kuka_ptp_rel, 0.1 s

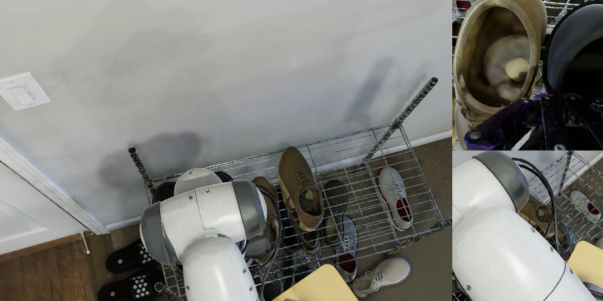R joints -16 64 -4 -128 27 193 -30, 346 -227 -206, -5 -18 -98, 23 96 -18, 7. Camera 132 -27 1256, 30 -19 -93, -54 -84 0

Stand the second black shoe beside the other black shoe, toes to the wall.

PTP_REL {A1 -0.36, A2 0.10, A3 0.15, A4 0.09, A5 -0.21, A6 -0.12, A7 -0.11}
GRIP(0.4)
